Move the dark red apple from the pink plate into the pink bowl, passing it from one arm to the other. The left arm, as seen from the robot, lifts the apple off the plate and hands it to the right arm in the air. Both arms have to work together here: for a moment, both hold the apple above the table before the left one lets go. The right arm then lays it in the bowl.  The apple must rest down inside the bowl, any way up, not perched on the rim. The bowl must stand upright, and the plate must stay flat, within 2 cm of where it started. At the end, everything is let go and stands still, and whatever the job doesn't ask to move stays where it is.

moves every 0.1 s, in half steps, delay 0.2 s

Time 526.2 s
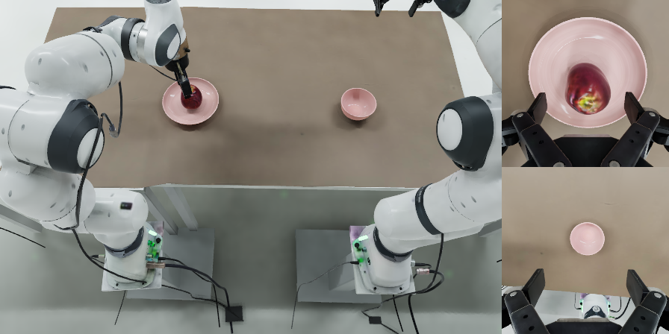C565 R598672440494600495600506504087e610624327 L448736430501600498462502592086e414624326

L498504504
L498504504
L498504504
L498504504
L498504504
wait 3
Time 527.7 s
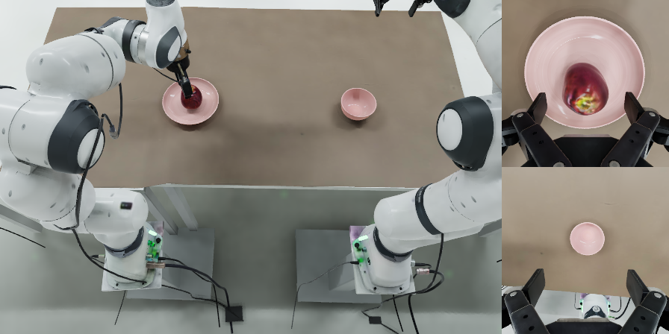C565 R598672440494600495600506504087e610624327 L448737430500600500460500592086e414624326

L504576502
L503582504
L504574505
L504564505
L504546505
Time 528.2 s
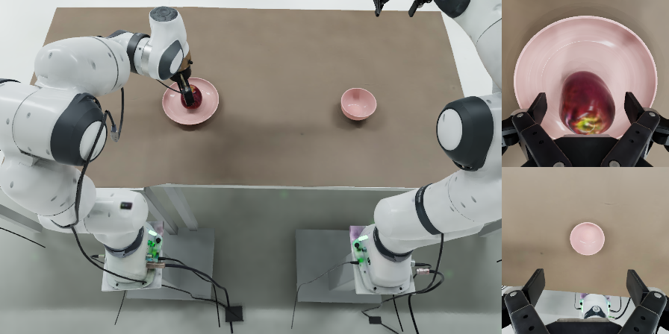C565 R598672440494600495600506504087e610624327 L448748430499600501460499592086e415625330

L503532504
L503518504
L501510503
L501504503
L501504503
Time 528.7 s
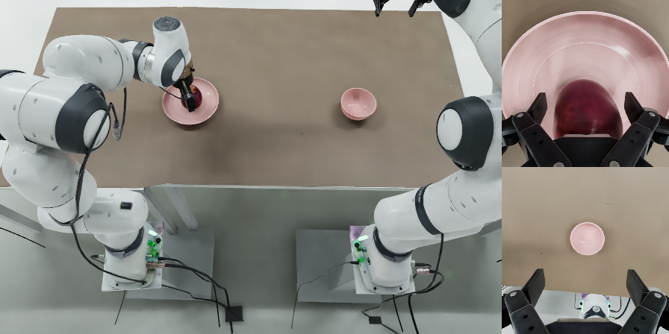C565 R598672440494600495600506504087e610624327 L448756430500600500460500592086e415626335

L501504503
L501504503
L501504503
L501504503
L501504503
L501504503
L501504503
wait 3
L501496503
L501496503
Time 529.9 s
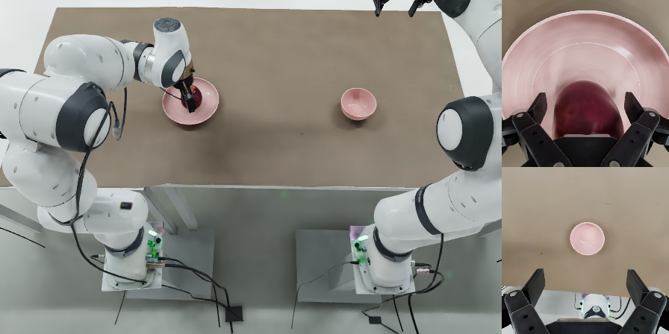C565 R598672440494600495600506504087e610624327 L448756430500600500460500592086e415626336

L501496503
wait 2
L499498502498500499460
L500498500498500499460
L500500500498500499460
L501500498498502499460
L501500498498502499460
L501498498498502499460
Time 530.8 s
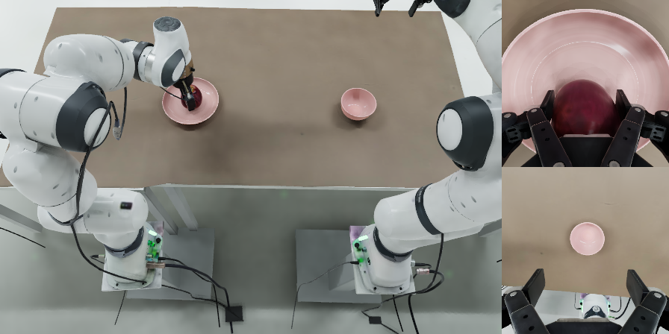C565 R598672440494600495600506504087e610624327 L448756431500600500460500592070e415626336

L501498498498502499460
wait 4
R483508498501500507500 L501480498
R467516499500502513500 L501462498
R437532496501502528500 L504428500502506483490
R412546495503504538500 L507398499506508467490
R392558491504506549500 L509364500509514448490
